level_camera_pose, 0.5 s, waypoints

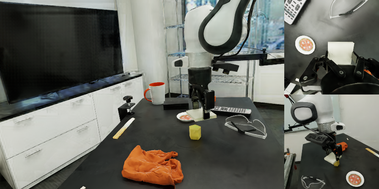R 178 278 611, 0 100 0, 17 0 -99, 75. Camera 362, -3 29 96, 99 11 0
R544569403500600500517500401075

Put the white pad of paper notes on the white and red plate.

R540573433500600499518499402035
